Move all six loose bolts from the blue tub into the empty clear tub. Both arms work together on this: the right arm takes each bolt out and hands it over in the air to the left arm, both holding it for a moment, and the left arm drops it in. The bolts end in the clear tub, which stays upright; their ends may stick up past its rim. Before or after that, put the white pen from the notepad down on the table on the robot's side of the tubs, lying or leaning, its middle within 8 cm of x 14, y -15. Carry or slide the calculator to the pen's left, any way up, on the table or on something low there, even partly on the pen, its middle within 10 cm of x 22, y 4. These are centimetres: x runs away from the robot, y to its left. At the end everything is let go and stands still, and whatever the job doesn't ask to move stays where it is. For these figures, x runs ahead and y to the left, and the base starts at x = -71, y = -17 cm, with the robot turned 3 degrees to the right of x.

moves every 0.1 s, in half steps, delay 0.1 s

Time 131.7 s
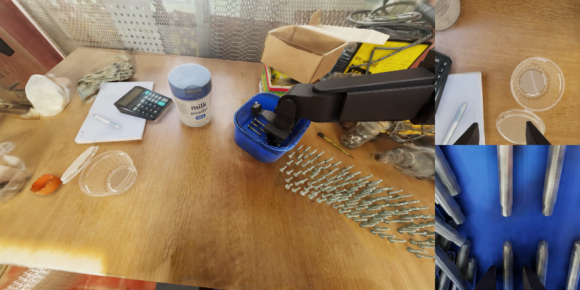C559 R549602312504600497569500573019e611516289 L425526298542591502503501400033e368494236

R500498498500500500481 L528512502497504490500
R502476498500500500493 L540524503497506488500
R502454500 L554524503499510484500e502510530
R500428504 L552524501497510488500e502514532
R493402510506500504500 L548522499497510488500
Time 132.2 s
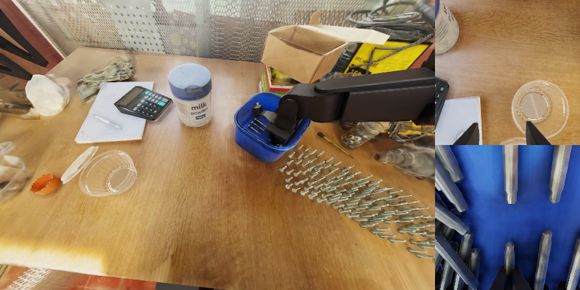C559 R550600311505600494569501572004e612515288 L433531299554584499500499400033e368495239

R489406513508498503497 L540512499499508490500
R493412508508494507497 L538512502499508492500
R492410503509492511497 L542514501499510492500
R496400506513492513497e524432462 L546514501498510494500e508502538
R494424506511494509497e510438473 L536506500500510498500e506502534
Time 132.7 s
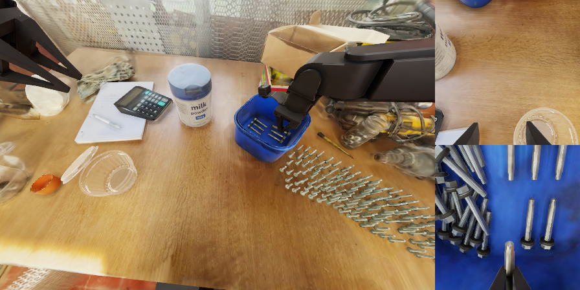C559 R549582312499600497567503574004e616506284 L441537300563577497498498400033e368498243

R484430503513488513497 L546512499499512492500
R471434488512482523497 L558516504501512488500
R479440491511488517497 L548516499498512494500
R460454495515490517497 L548514497498514494500
R433472486515484523497 L556514502499512488500
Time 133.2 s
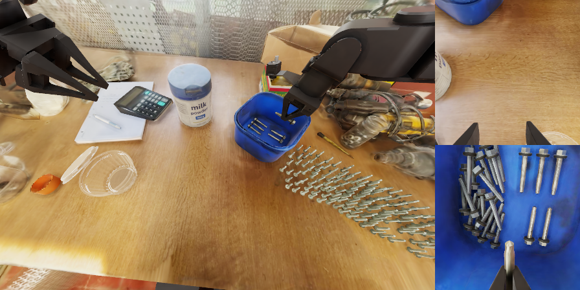C559 R546570312485599505561505579004e620500278 L449541300571571494494498400033e369500249

R438480478511482517497 L548520501498512494500
R436490472509482517497 L550514499497512492500
R426492475514482523497 L556514500499512488500
R436492474511482517497 L550518497497514492500
R434492470509482515497 L552518497497514492500
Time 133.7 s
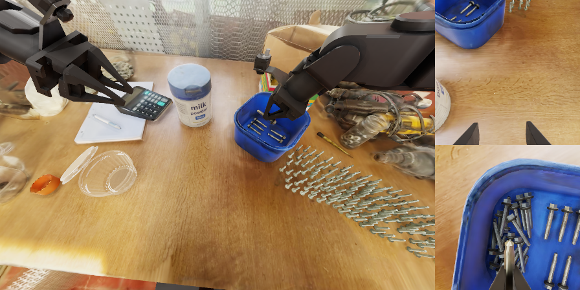C559 R531568309466593514551506586004e619502280 L458545302578562490490497401033e371501255

R424488475513482521497 L556518500501512488500
R434490472511482519497e483530523 L552516499499512490500
R436494470509482517497e481536523 L554516495497512490500
R426490473511482523497 L558516498499512488500
R434488474509482519497 L554518495497514490500e521524549
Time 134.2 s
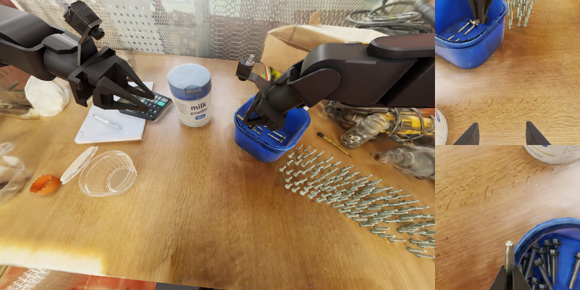C559 R516568306450584518541505591004e615510285 L467550303584553487486498401033e374504263

R434490470509480517497 L554516497499512488500e523528549
R428488476513482521497 L558518500499510484500
R438492472509484517497 L552516497497512490500
R448492471507486514497e475528520 L558518498499512490500
R455488479509488513497 L564518502501508488500
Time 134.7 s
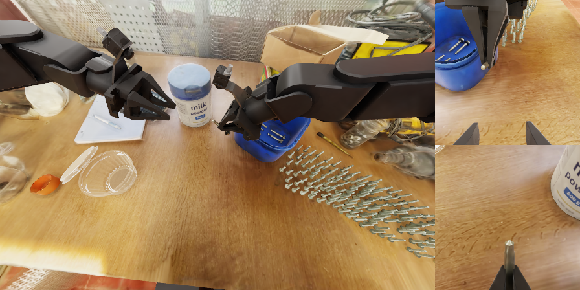C559 R501568302435574518529502596004e608516291 L477555302588544482481499402033e377510271

R465488482505490512497 L552516495498508492500
R481488487502492504497 L547510489498510496500
R496488496 L548508491502508498500
R496488498 L553512485502510498500
R496486498 L545504481500510496500
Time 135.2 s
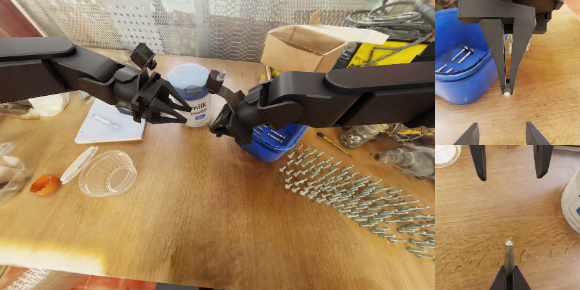C559 R497568300430570517525501597004e606520293 L485560303590540482480499402033e381514277

R496488498 L537502484500508498500
R498488498 L535502486500506498500
R498490498 L537502484500508498500
R498490498 L537502482500510500500
R498492500 L535502484500508500500
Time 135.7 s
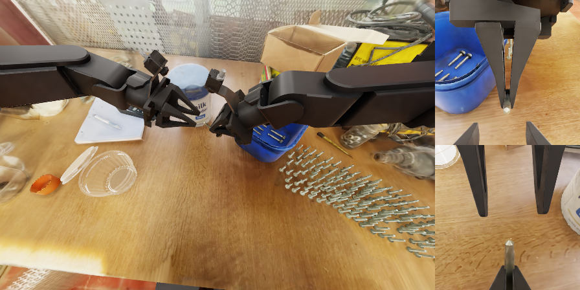C559 R496568300430569517524501597004e606520293 L489561302590539481480499402033e383516280

R498492500 L535502484500508498500e517516523
R498494500 L531502482500510498500e517516521
R498496498 L527498484500508498500
L523494489502508500500
L521494489502508498500
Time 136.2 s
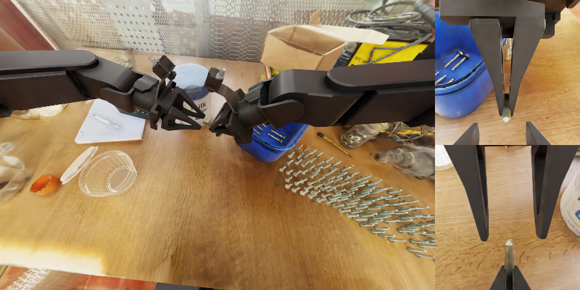C559 R496567300430569517524500597004e606520293 L492563301590539481480499402033e384518282

L521492491502508498500
L521492491500506498500
L521494489500506498500
L515494491
L506496496
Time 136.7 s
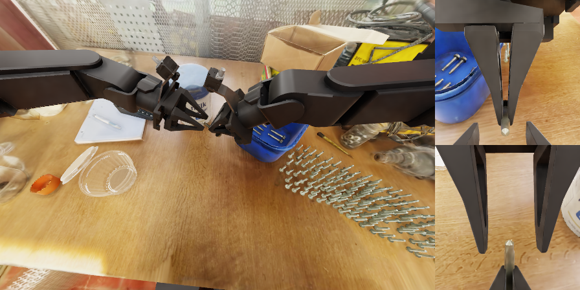C559 R496567300430569517524500597004e606520293 L494562301590539479477499403033e385518283

L504496498
hold
hold
hold
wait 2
L500498500500500500467
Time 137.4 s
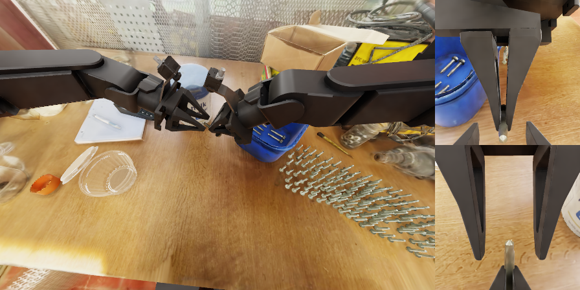C559 R496567300430569517524500597004e606520293 L494562300590539478477500403033e386518284

L500498500500500500467
L500498500500500500481
hold
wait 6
R500498500500500500517
R500498500500500500517
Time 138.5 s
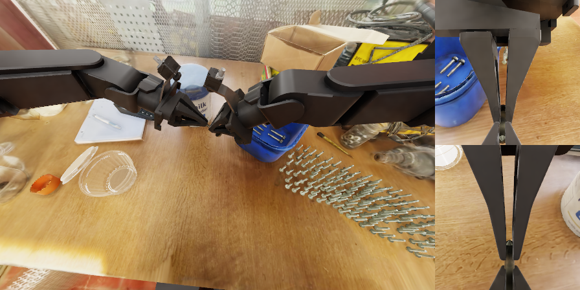C559 R496567300430569517524500597006e606520293 L494562300590539478477500403004e386518284

R500498500500500500513
hold
hold
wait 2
R518498505498506494500 L478490505
R535498508495510486500 L457482511
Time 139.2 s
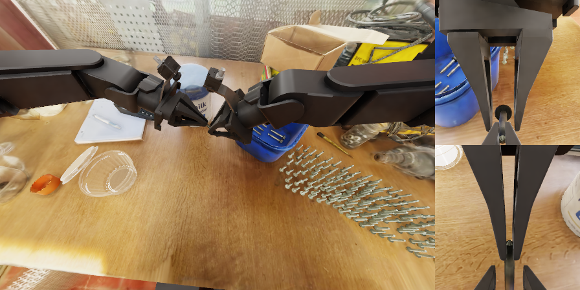C559 R496567300430570517524500597020e606519293 L494562299589539477476499403004e385518283

R551496511493514482500 L431486512502494506496
R564498524493518480500 L408494508505488510496
R572510526492520476500 L398500504505484510496
R562506522493520480500 L408504498505484510496
R551500513491516481500e521486483 L417506485503490512496
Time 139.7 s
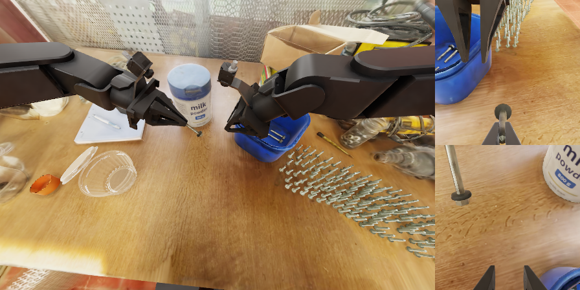C559 R508567302444581520534500594020e611513289 L482561298588542478476499403004e379515274

R553500515493516482500e523488481 L415506483505490512496
R555498517493516484500 L411508486505488512496
R557496514493516480500 L411508482503488512496
R555496519495516482500 L413508485505488512496
R557502516493516480500 L413508483503488512496
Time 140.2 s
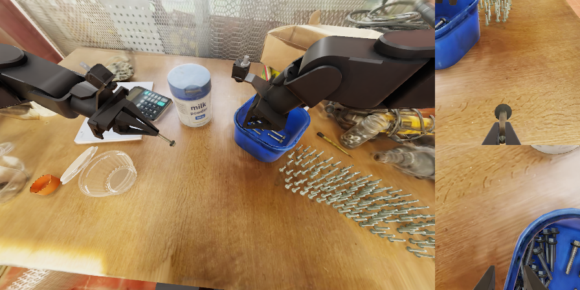C559 R520567304461590520544499590020e614509286 L465563293585550481479499402004e371512260

R561504516491518479500 L413508481503488512496
R557500518493518482500 L413508485505486512496
R558500522493520482500e517488483 L413506485505486512496
R564502522493520480500 L411506486505486512496
R558500522495518482500 L413504487505484510496
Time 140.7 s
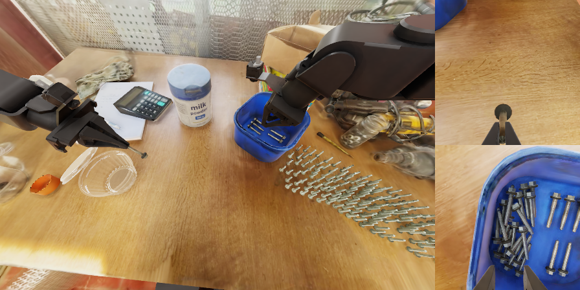C559 R534567306482597517554496584020e616504283 L447567286579559484481498402004e366510244

R562500524495520480500 L411504488505484512496
R564502524493522478500 L411504484505486512496
R558504522493520480500e499460490 L417504487505486510496
R554524527495520482500e490466501 L427502489502484508496
R554544531495520478500 L435502490504486508496
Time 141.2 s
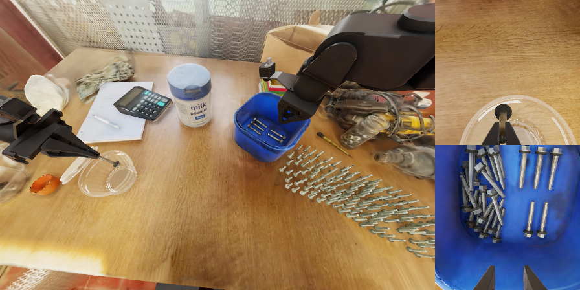C559 R545568309499599513562490578020e617499281 L433569282576564487484499401004e364509232

R537544522493514484500 L449498493504488506496
R517548519493508490500 L466494496502490504496
R511556515496508494500e476508526 L478494499502492502496
R511564509494508494500e474512528 L480494499502492502496
R512550503492506493500 L480494499502492502496
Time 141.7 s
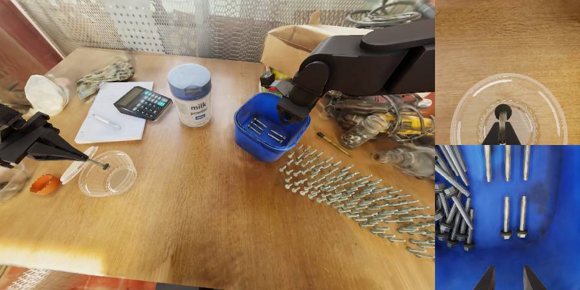C559 R550578314509599512567485573020e613498284 L427570281574567489486499401004e364508228

R508532507496506496500 L480494499502490500496
R508534503496504496500 L480494499502490500496
R506534504496504496500 L484496497500492502496
R506534504494504498500 L492498499
R506532504496504498500 L498496500
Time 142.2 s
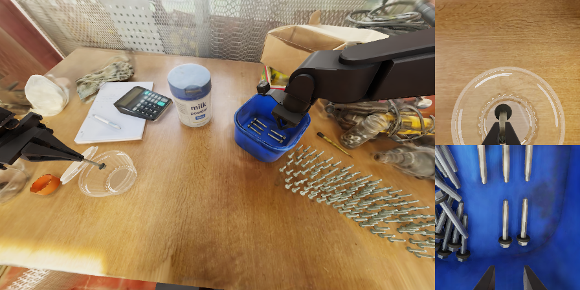C559 R551583315512599510567484572020e610499287 L425570281574567492490500401004e364508226

R508528503496506498500
R506530502496504498500
R506530502
R508524499
R508518499
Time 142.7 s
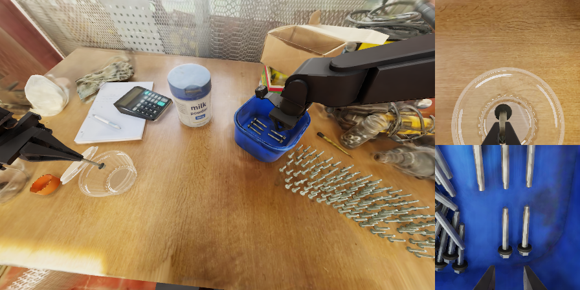C559 R551586316512599509568485572020e609502289 L425570281574567493490500400004e364508225

R506514500
R506514500
R506514500
R506514500
R504510500
R502504500
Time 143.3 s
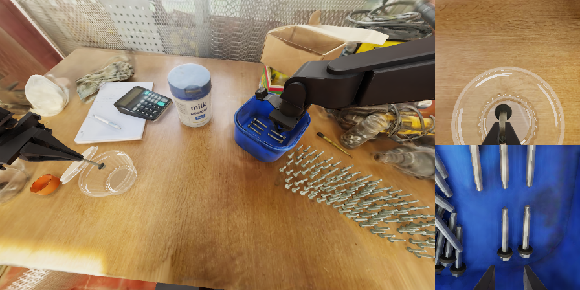C559 R552588316513599508569485571020e609503289 L425570281574567493490500400004e364508225

hold
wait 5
R502512502500502498500 L506516498
R502526502500504498500 L514534495
R500534500498506498500 L517548485
R500530500 L523548479494506498496
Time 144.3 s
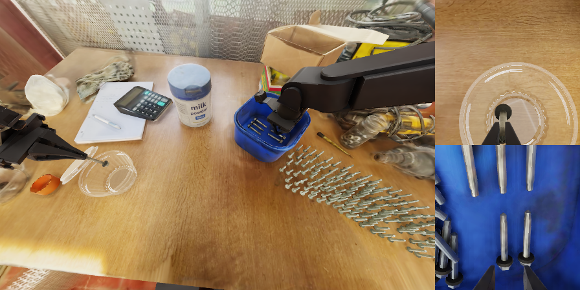C559 R552592316514599508570485570020e608505290 L425573283574568497493503400004e364508226

R500522504500504500500e502530502 L523540481494506498496
R502518504e508528499 L521534487496508500496
R500516500 L519528489496508500496
R502506504 L519524491496508498496
R502502506 L520522493496510498496
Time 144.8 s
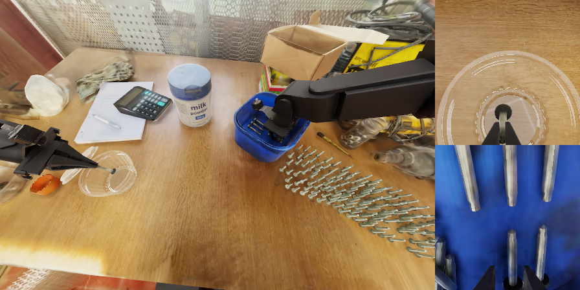C559 R552599316515599506571485569020e607511292 L425581281574568498495502400004e364508227

R502508504 L522514493496510498496
R504510504 L522510495496510498496
R504506502 L520506497496510498496
R502504502e508514496 L520508497496510500496
R502504502e508516496 L520508497498510500496
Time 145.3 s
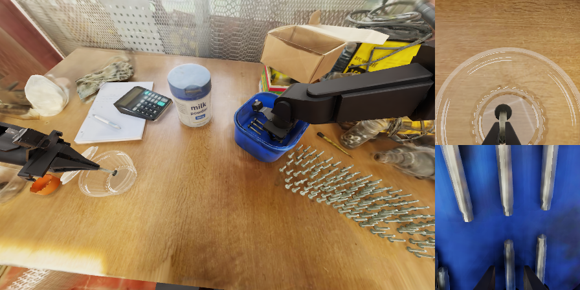C559 R552601316515599507571484568020e607513292 L426582280574567497495502400004e364508228

L522506497498510498496
L516504495498506498496
R504502498 L508502497
R504502498 L504500498
hold
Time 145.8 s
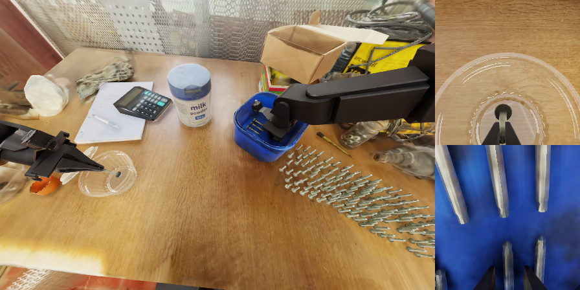C559 R552601317515599507571484568020e607515292 L428583280574567494491501400004e364509230

hold
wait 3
R502498498
R502498498500502500480 L500498500500500500530
R502498498500502500480 L500498500500500500530
R502496500500500500493 L500498500500500500523
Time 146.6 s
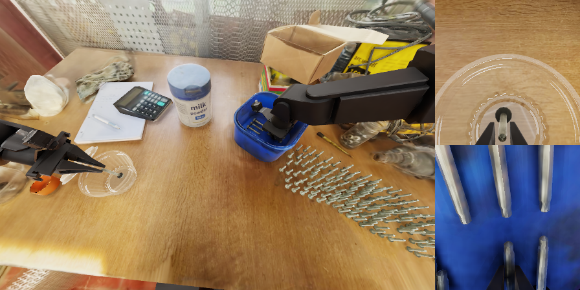C559 R552601317515599507572484568006e608515292 L428583280574567494491501400020e364509230

R502496500 L500498500500500502505
R502496500
R502496500 L502496500
L500496500
R500476498 L500472500498502494500
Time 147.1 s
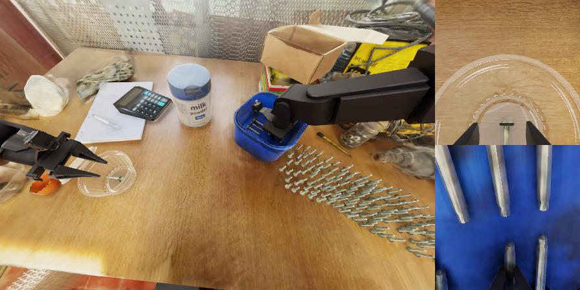C559 R552601317515599507572484568005e608514291 L428583280574567494490501400033e364509230

R498456498 L500450502498504492500
R494422502 L507438518503502492500
R486390507504498504496 L514436525505500492500
R485386511509494509496 L522458525503500492500
R488400507511490513496 L530476528504502494500
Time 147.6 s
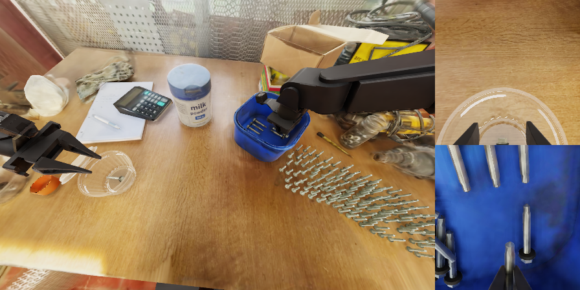C559 R553589316515599505572485568005e610508289 L432573279579561488487498401033e364509230

R494412500509490513496e522434465 L534482524
R484412499509484519496e526436460 L540482526502502496500
R478406501515480523496 L548480527502502494500
R486440495509488517496 L533484518
R463462486509486517496 L535486516502504496500
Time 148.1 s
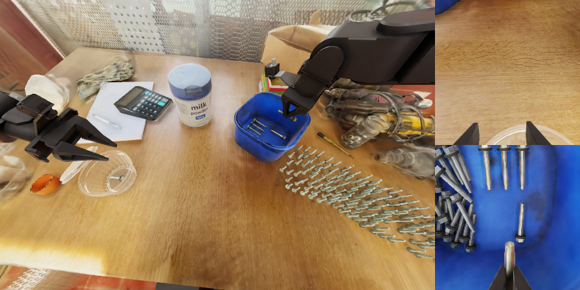C559 R550572316499599512567492574005e617498281 L442569285582556487485498401033e365510238

R433474480512480523496 L544482523502502494500
R444480478507484518496 L537486516502504496500
R444494472503484516496 L535486514502504496500
R428498471505480522496 L537482520502502494500
R436496470503480516496 L535486518502504496500
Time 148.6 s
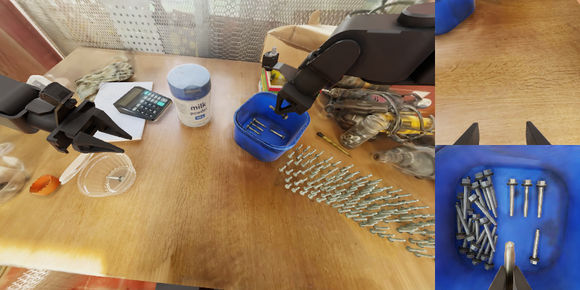C559 R540568315481596520560495580005e619499279 L451566289584553486484499401033e367511246

R436494468503480516496 L539486518502504496500
R426492473509480523496 L541484519500502496500
R440496470505482518496 L535484514
R440498466505480516496 L537484516502504496500e510510531
R428490470509480521496 L541482521502502494500e512514533
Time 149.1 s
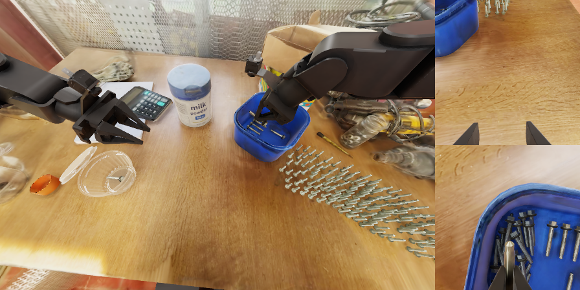C559 R526568310463590522550500587005e616504283 L461564292585549483481499402033e370512257

R438494470505480516496e483532521 L535488518502502494500
R436496466505480518496e481538523 L537488518500502494500
R428492470508480526496 L538486524500500494500
R440494470505482518496 L533488520
R438492470507482518496 L537486522500502496500
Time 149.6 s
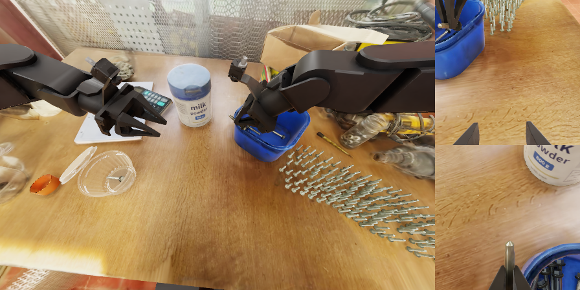C559 R511568306445581521538502592005e613512287 L471561296587544480478499402033e373514265

R428490470509480523496 L540484528500500494500
R444494469503482516496 L534488524
R456496473503486510496 L537488522502500496500
R459488485507490514496e481526513 L544488525502498496500
R467492484503490510496e485526511 L535490516
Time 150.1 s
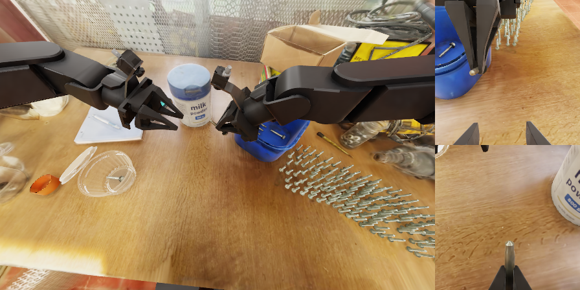C559 R500568302433571519528500596005e608517292 L481560299589540479477499403033e378516273

R481496485498494504496 L532496506
R492490499 L527502508
R492488497 L532504498500502498500
R492490497 L526504492
R492490497 L518506495
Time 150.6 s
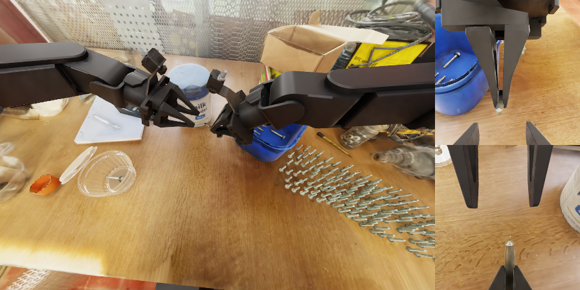C559 R497568300430570517525501597005e607521292 L489560301589539478477500403033e383517280

R494492498 L514504497
R496492498 L516506493
R498494500 L514504493
R500496500 L514506495
R500496500 L514506497e504514506
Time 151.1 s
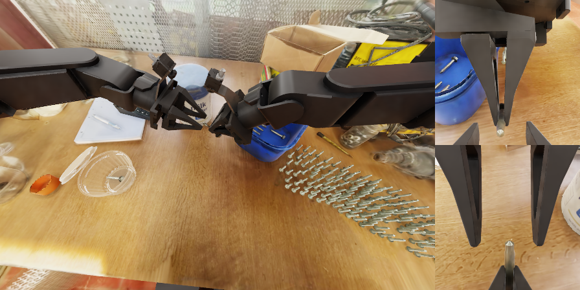C559 R496568300430569517524501597005e606521293 L493561300590538478477500403033e385519282

L512506495e504514506
R500496500 L506498498
R500496500 L500496500
L500496502
R500496500 L500496502
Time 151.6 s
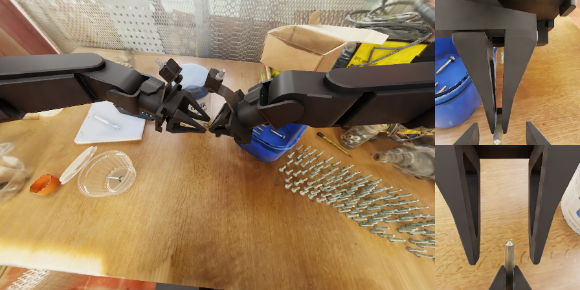C559 R496568300430569517524501597005e606521293 L495563299589539478476499403033e386521284

L498496504
L498496502
L500496504
L500496502
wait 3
L500498500500500500467
L500498502500500500467
L500498500500500500481
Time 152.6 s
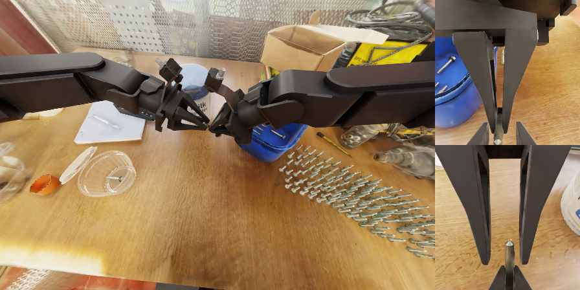C559 R496568300430569517524501597005e606521293 L495563300589539478477499403012e385521283

L500498500
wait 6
R500498502500500500516
R500498502500500500516
R500498502500500500513
hold
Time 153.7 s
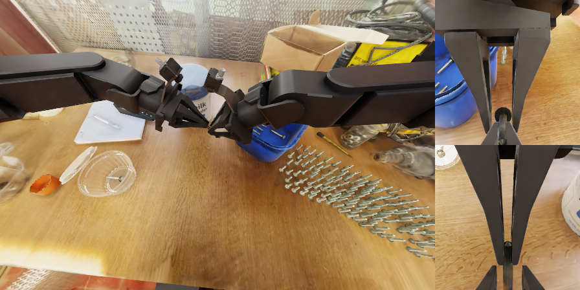C559 R496567300430569517524501597019e606520293 L495563299589539478476499403004e386521284

hold
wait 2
R518498505499506492500 L478488503
R537498510497510484500 L456480509
R551498513497514480500 L430486506502494504496
R563500520497520478500 L410496502501486508496
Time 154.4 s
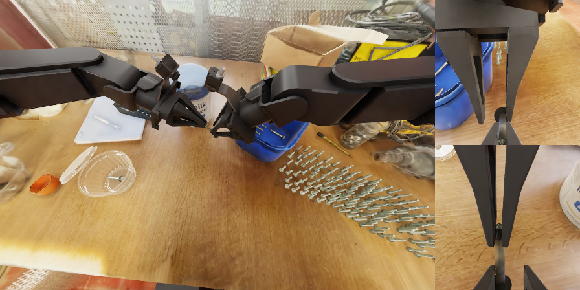C559 R499567300435574518527500596021e607518292 L493561298588539474472500404005e385520282

R563508514495518478500 L404500500501484510496
R552504505495514480500 L415504489503488510496
R552504503495514478500e517484485 L419506483503490510496
R555504507495514480500e519488483 L415510481501490510496
R553502507495514482500 L413510483501488512496
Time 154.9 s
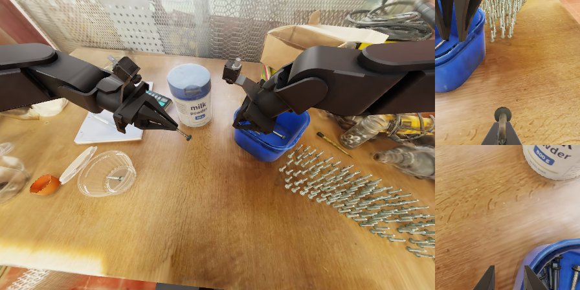C559 R513568305454586524541496591021e611512289 L476562296586546479476500403005e375516269

R555496511497516480500 L413510479501488512496
R553498509497514480500 L415508479503488512496
R554504505495514478500 L415508479503486510496
R557506506493516478500 L414508477503488510496
R555504509495516480500 L416506475501488510496
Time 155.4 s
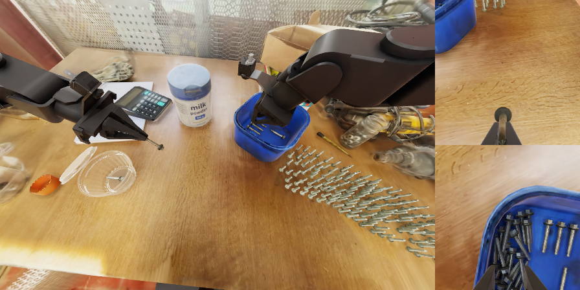C559 R526567308473592527552490585021e614506286 L459565291582554483480500402004e369513254

R557504512495518478500 L416508477501486510496
R559504512495518478500 L415508479503486510496
R555502517495516480500 L415506481503486510496
R561504520495520478500 L413508481501484512496
R566506522496522476500 L413508479501486512496
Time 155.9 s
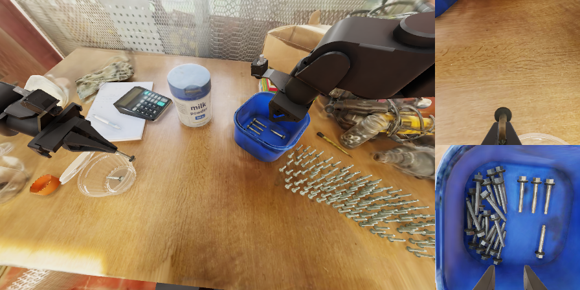C559 R539567310494597525560484579021e614501284 L442568284578561486482500402004e365510239

R557504520497518478500 L419506481501486510496
R556524523497518478500e482460503 L431502486502484508496
R558542528496520476500e471466514 L437500486502486508496
R545538519493514478500 L449498487502488504496
R521548517495508488500 L468496494502490502496
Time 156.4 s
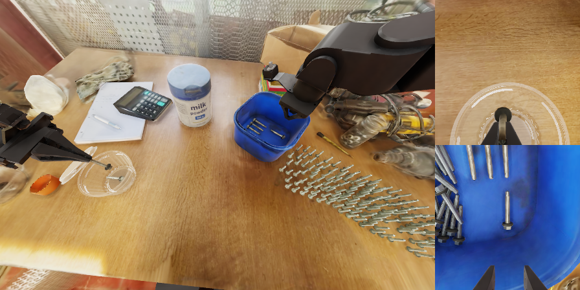C559 R552571315515596522566474570021e612494284 L429570280574566489486500401004e364508229

R513554515498508492500 L480494495500492502496
R508564507494506492500 L484494495500492502496
R506560502494504492500 L484494495500492500496
R508540503496504494500 L484494495500492500496
R506534502496502496500 L482496495500492500496
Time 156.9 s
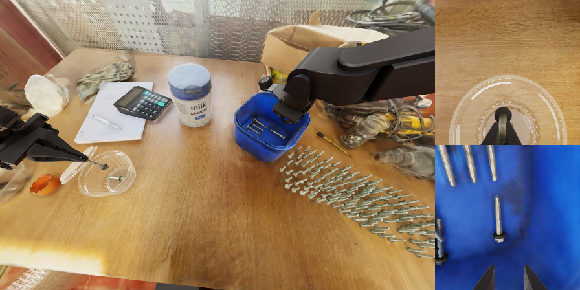C559 R554580318522595520568470567021e608498289 L427570280574567490487500401004e364508227

R506534502 L486496497500492500496
R504538498496502496500 L492498499
R504536498496502496500 L496498498
R504532498496502496500
R506532498496504496500
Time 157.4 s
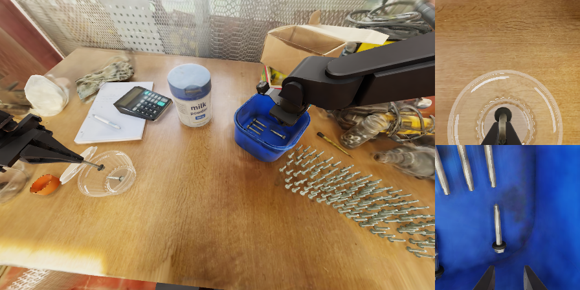C559 R554584320523595520568469566021e606500291 L425570280574567492490500401004e364508225

R506532498496502496500
R504528496
R506522496
R504518496
R504518494
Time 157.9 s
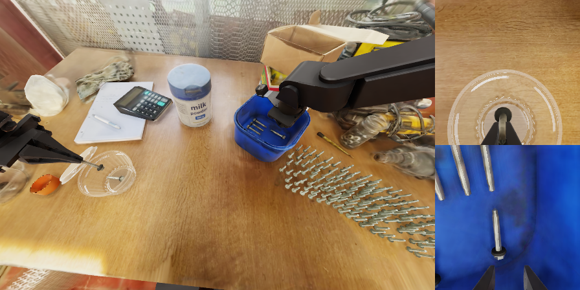C559 R554586320524595520569469565021e605502292 L425570280574567493490500400004e364507224

R504518494
R503518492
R504514494
R502504498
hold
hold
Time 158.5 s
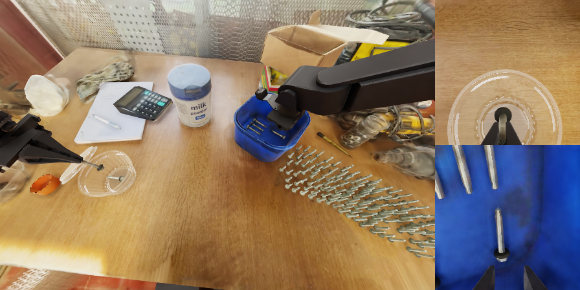C559 R555588319525595519569469566021e605503292 L425570280574567493490500400004e364507224

R500512502 L508516499
R502526504 L514532499
R504536502 L517546489
R506532502 L523542487496506500496
R504524502 L525534490496508500496
R502518502e508526499 L524528493498510498496
